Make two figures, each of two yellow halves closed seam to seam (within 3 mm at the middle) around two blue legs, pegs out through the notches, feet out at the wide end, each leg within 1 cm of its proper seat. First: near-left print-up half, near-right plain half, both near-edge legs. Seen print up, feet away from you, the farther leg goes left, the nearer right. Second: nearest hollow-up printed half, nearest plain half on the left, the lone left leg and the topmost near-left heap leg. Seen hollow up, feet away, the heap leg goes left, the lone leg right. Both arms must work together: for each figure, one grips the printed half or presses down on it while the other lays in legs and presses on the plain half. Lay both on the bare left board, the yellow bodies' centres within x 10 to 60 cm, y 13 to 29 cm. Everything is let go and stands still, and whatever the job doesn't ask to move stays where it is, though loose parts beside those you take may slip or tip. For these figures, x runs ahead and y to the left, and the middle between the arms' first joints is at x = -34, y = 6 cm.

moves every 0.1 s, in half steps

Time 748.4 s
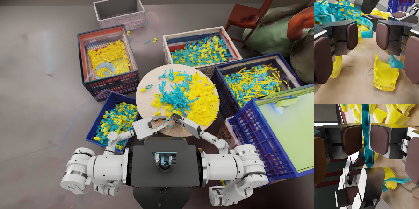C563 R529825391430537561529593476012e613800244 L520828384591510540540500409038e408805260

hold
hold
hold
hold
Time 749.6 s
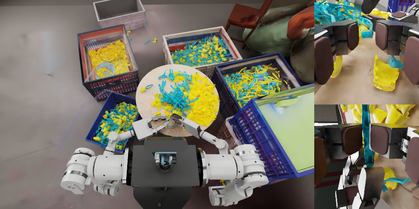C563 R529825391430537561529593476012e613800244 L520828384591510540540500409036e408805260

hold
hold
hold
hold
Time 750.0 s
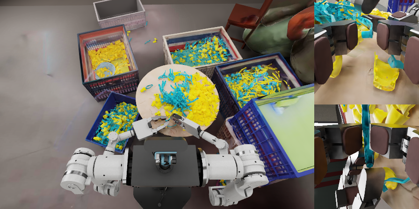C563 R529825391430537561529593476012e613800244 L520828384591510540540500409038e408805260

hold
hold
hold
hold
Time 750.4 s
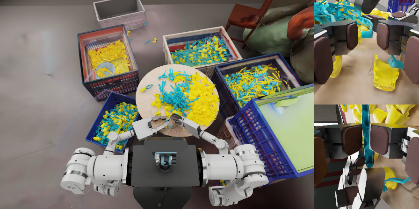C563 R529825391430537561529593476012e613800244 L520828384591510540540500409036e408805260

hold
hold
hold
hold
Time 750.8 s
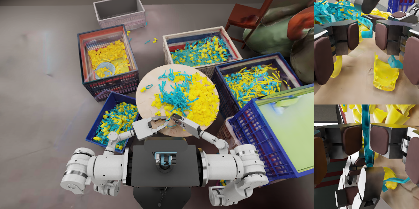C563 R529825391430537561529593476012e613800244 L520828384591510540540500409036e408805260

hold
L500498500500500500493
L500498500500500500491
hold
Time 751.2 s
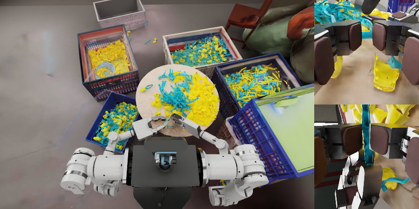C563 R529825391430537561529593476012e613800244 L519828384591510540540500409024e408805260

L500500500500500500506e481502506
L501500499500500500494e478502506
L500502497500502500493
hold
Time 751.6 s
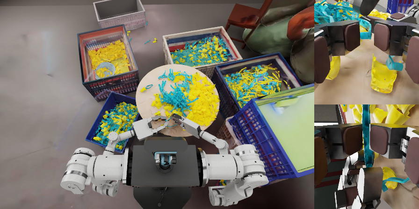C563 R529825391430537561529593476012e613800244 L520828383591509540540500408022e406805260

hold
hold
hold
hold
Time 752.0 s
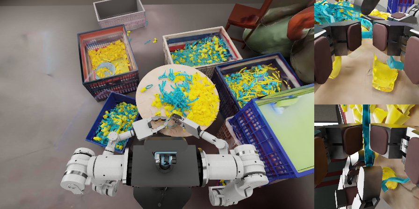C563 R529825391430537561529593476012e613800244 L520828383591509540540500408022e405805260

hold
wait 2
R500500500500500500508
R500500500500500500508
R501500501500500500511
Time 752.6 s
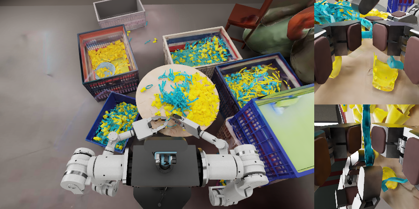C563 R529825391430537561529593476020e613800244 L520828384591509540540500408022e405805260

R500500500500500500509e518500502
Re520500501
R500500497
R504498499
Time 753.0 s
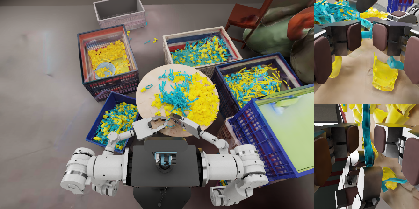C563 R529825391430537561529593476030e616800244 L520828384591509540540500408022e405805260

R504498499
R506496497
R509496495
R513496494
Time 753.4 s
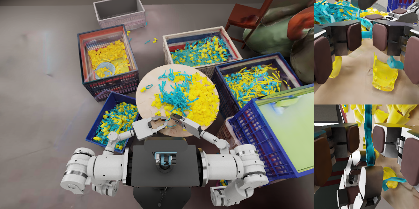C563 R530824391430537561529593477029e616800244 L520828384591509540540500408022e405805260

R513496494
R512494495499498501500
R512494495498496504500
R510494496494488508500e555510540
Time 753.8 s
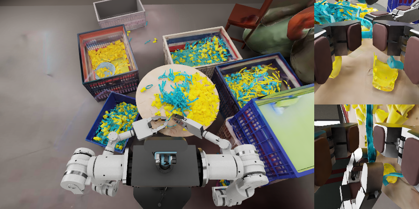C563 R532822389427536558527593476030e621800246 L520828384591509540540500408022e405805260

R509494498488480511500e570516574
R510494505483478505506
R508494506479476500508
R508492509478480493500
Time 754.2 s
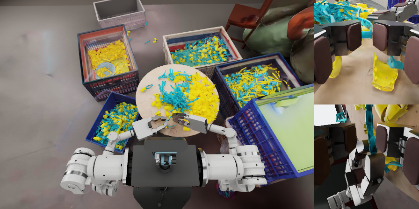C563 R533821388418540540528590467036e634803268 L520828384591509540540500408022e405805260

R509494510475484487500
R507494507476490479500
R507494510479496473500
R504492507483500472500
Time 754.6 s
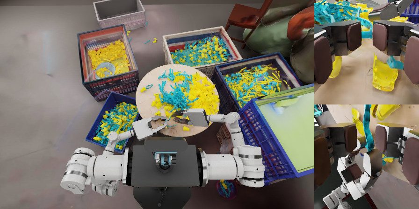C563 R533820388423558525543577452036e641800295 L520828384591509540540500408022e405805260

R504492507484506471500
R503492506490510468500
R501490507493514468500
R500488506499518472500
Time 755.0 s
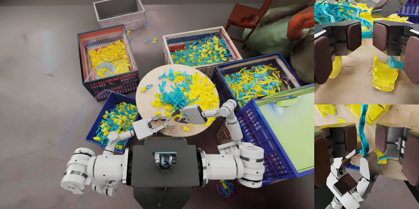C563 R535820389441576526553561441036e638793317 L520828384591509540540500408022e405805260

R500488506503520473500
R497490503503520476500
R496488504501522480500
R495492507494520481500
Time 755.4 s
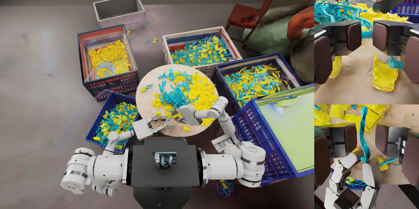C563 R535818389458585532553552433036e628788330 L520828384591509540540500408022e405805260

R495494510485516481500
R496494514484516482500
R495494512484516482500
R497496511481516482500
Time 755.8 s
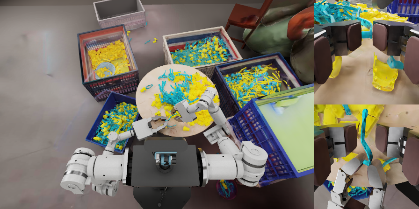C563 R534817391475594524550534421036e611775346 L520828384591509540540500408022e405805260

R496496514478516482500e446428557
R498496515475516482500e448422553
R501494516477516480500
R499496514478514482500
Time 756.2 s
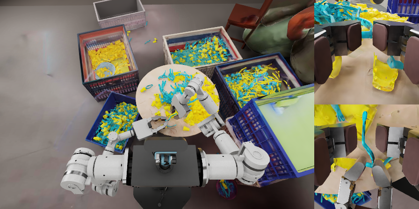C563 R534817392490599509544512411036e599761355 L520828384591509540540500408022e405805260

R499496514481512485500
R502498511486510488500
R501500510492508491500
R502500509496506496500
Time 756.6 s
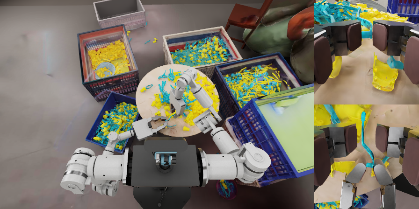C563 R534816393498600499540500408036e592752359 L520828384591509540540500408022e405805260

R504502507
R505502509
R505502509
R504502507
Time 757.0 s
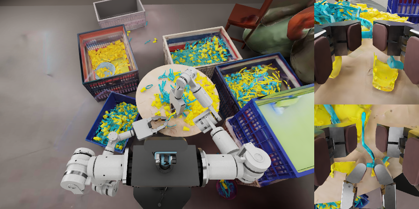C563 R534816393499600499540499408036e592751359 L520828384591509540540500408022e405805260

R504504507
R503502506
hold
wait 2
R499506501500500500495
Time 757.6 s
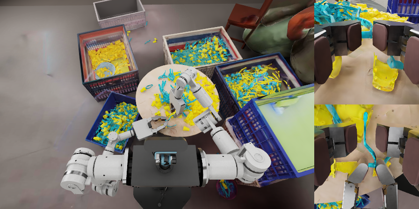C563 R533816394498600499539500408032e592751359 L520828384591509540540500408022e405805260

R494512500499500501495
R494514500497502500491
R494514500497502500490
R494514500
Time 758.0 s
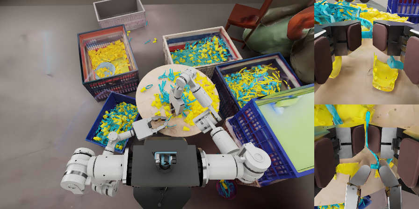C563 R533818395498600498538499407020e592751359 L520828384591509540540500408022e405805260

R497514500499502499500
R497514500
R499514499e510500502
R499512499e513502502
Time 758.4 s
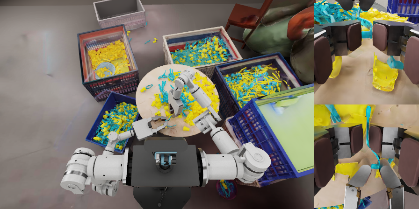C563 R531821394498600498538498407021e591752359 L520828384591509540540500408022e405805260

R504514502
R500514500
R500514500
R500508500
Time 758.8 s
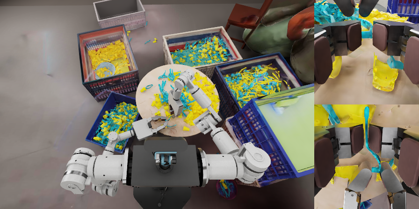C563 R531823394499600498537498407020e592753358 L520828384591509540540500408022e405805260

hold
hold
hold
hold
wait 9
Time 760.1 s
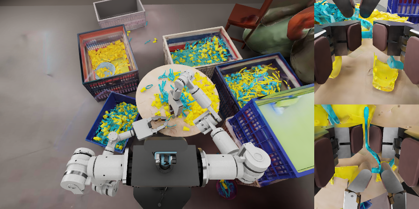C563 R531824394499600497537498407021e592753358 L520828384591509540540500408022e405805260

hold
hold
hold
hold
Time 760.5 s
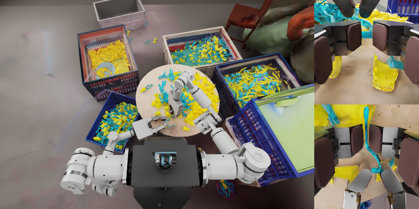C563 R531824394499600497537498407021e592753358 L520828384591509540540500408022e405805260

hold
hold
hold
hold
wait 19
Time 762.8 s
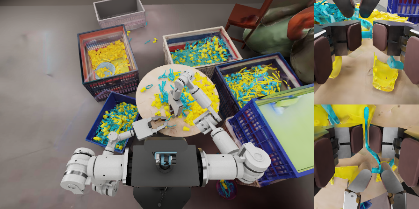C563 R531824394499600497537498407021e592753358 L520828384591509540540500408022e405805260

hold
hold
hold
hold
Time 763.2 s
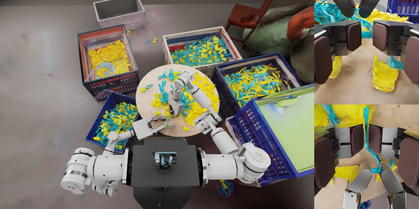C563 R531824394499600497537498407020e592753358 L520828384591509540540500408022e405805260

hold
hold
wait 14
R501504499
R500508500
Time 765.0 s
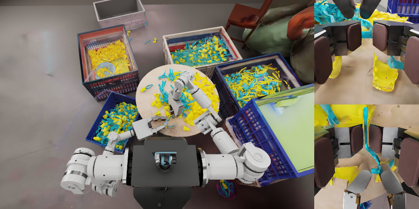C563 R532825394499600497537498407021e592753358 L520828384591509540540500408022e405805260

R500508500
R500508500
R500504500
hold
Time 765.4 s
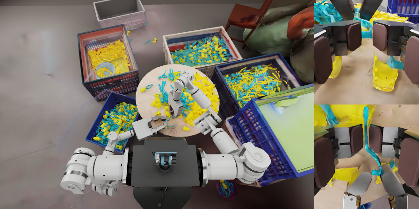C563 R532826394499600497537498407021e592754358 L520828384591509540540500408022e405805260

R501500499500500500491
R500500500500500500492
hold
hold
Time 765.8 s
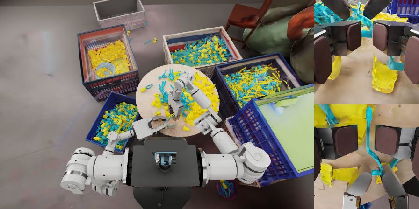C563 R532826394499600497537498407013e592754358 L520827384591509540540500408022e405805260

hold
Re510496505
R500500500499500501506e510496505
hold
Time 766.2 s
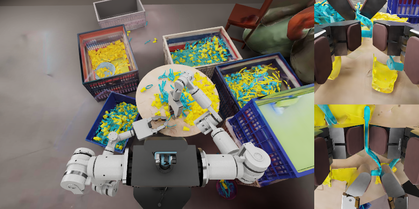C563 R532826394498600497538498407012e593754358 L520827383591509540540500408022e405805260

hold
R499500499500500500506
hold
hold
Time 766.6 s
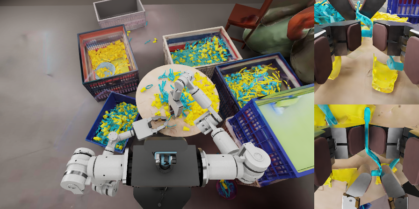C563 R532826394499600497538498407013e593754358 L520827383591509540540500408022e405805260

hold
hold
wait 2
L500500500500500500508
L500500500500500500508
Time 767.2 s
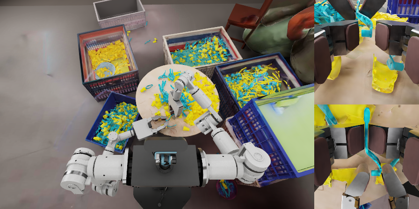C563 R532826394499600497538498407013e593753358 L520827383591509540540500408026e405805260

L500500500500500500510
L500500500500500500513
L500500500500500500516
L499500499500500500514
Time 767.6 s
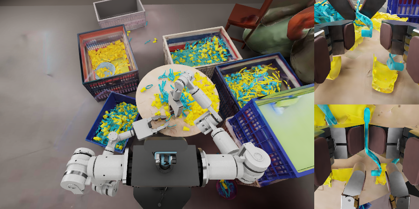C563 R532826394499600497538498407013e593753358 L520827383591509540540500408049e405805260

L494500497e485500498
L493498498e483498496
L489498494
L486496494
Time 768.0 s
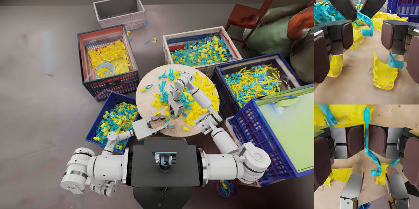C563 R532826394499600497538498407013e593753358 L518827383591509540540501408051e403805260

L482496492
L479496492
L475498487500504500509
L470500484500510503506
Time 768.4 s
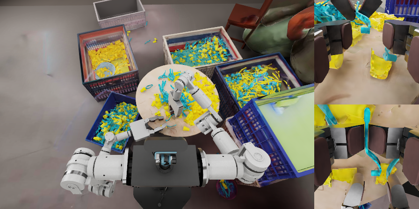C563 R532826394499600497538498407013e593753358 L514827380592509537538500407056e398805260

L465500485500512503500
L464500487500512503500
L467504484500514503500
L468504486500514503500
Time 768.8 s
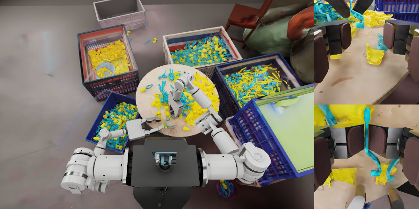C563 R532826394499600497538498407013e593753358 L507826376595511528528500404057e389804266

L474510489500512506500
L481514488498510507500
L485514486500510506500
L488512489500508506500
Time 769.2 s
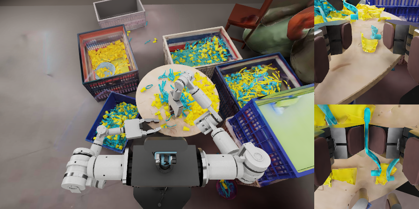C563 R532826394499600497538498407013e593753358 L503829374597515521521500402055e384804271

L490508492498506504500
L495506494
L497504497
hold
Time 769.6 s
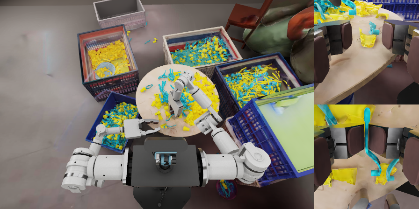C563 R532826394499600497538498407013e593753358 L502830373597516519519500402056e382803273

hold
hold
hold
hold
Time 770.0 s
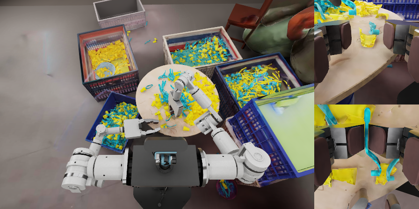C563 R532826394499600497538498407013e593753358 L502830373597516519519500402056e382803273

hold
hold
hold
hold
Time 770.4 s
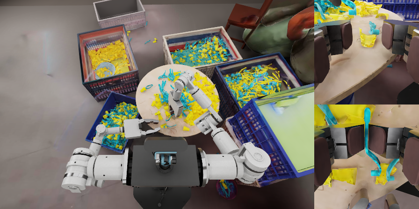C563 R532826394499600497538498407013e593753358 L502830373597516519519500402056e382803273

hold
hold
hold
hold
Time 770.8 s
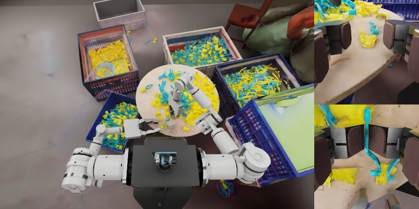C563 R532826394499600497538498407013e593753358 L502830373597516519519500402057e382803273

hold
hold
hold
hold
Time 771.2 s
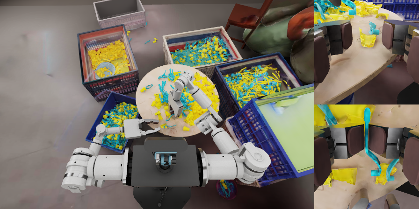C563 R532826394499600497538498407013e593753358 L502830373597516519519500402055e382803273

hold
hold
hold
hold
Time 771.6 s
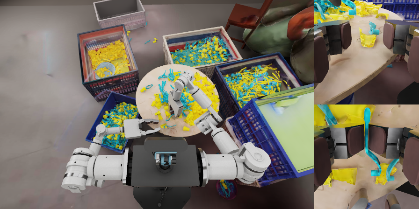C563 R532826394499600497538498407013e593753358 L502830373597516519519500402057e382803273

hold
hold
hold
hold
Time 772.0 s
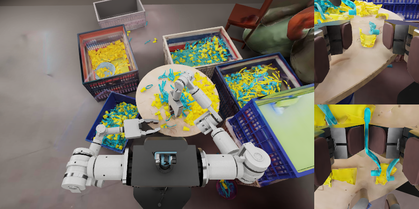C563 R532826394499600497538498407013e593753358 L502830373597516519519500402055e382803273

hold
hold
hold
hold
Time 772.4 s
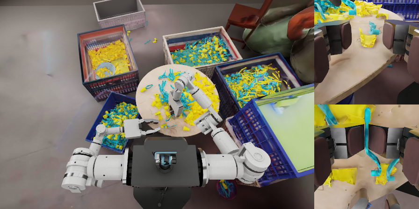C563 R532826394499600497538498407013e593753358 L502830373597516519519500402056e382803273

hold
hold
hold
hold
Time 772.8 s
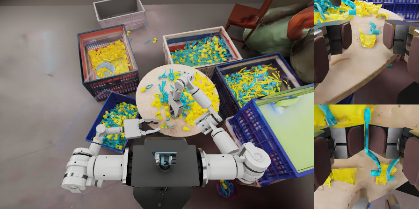C563 R532826394499600497538498407013e593753358 L502830373597516519519500402055e382803273

hold
hold
hold
hold
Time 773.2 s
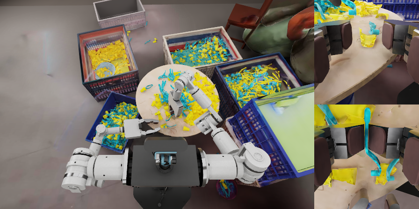C563 R532826394499600497538498407013e593753358 L502830373597516519519500402055e382803273

hold
hold
hold
hold
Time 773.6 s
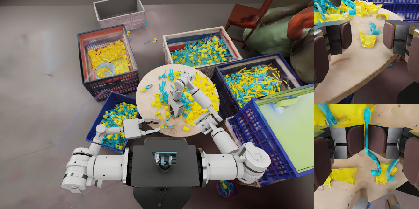C563 R532826394499600497538498407013e593753358 L502830373597516519519500402056e382803273

hold
hold
hold
hold
